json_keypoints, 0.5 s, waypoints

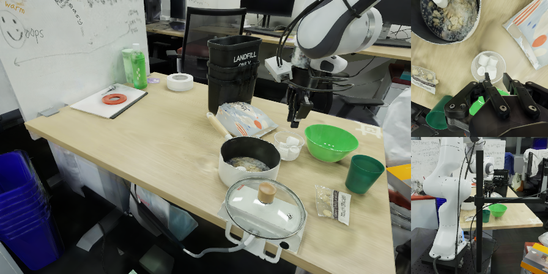R 587 -96 119, 0 0 -100, 79 -61 0, 34. Camera 255 516 465, 65 -53 -54, -62 -79 4
{"arm": {"points": [586.6, -95.5, 239.2, 565.3, -79.3, 119.1, 608.0, -112.2, 119.2]}}

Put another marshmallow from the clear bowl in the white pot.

{"arm": {"points": [582.5, -102.0, 170.6, 560.4, -86.4, 50.6, 604.8, -117.9, 50.6]}}
